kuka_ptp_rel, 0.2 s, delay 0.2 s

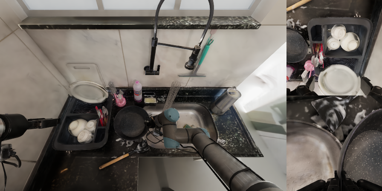R joints 90 -77 126 -146 -68 18, 479 -68 57, 11 38 -92, 26 88 39, 6. L joints 73 -126 112 -103 -82 -16, 375 365 428, 48 -1 -87, -1 100 -2, 88. Camera 199 -33 866, 57 0 -82, 0 -100 0

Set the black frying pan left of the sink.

R: PTP_REL {A1 -0.01, A2 -0.08, A3 0.01, A4 0.06, A5 0.00, A6 -0.01}
R: GRIP(0.0)
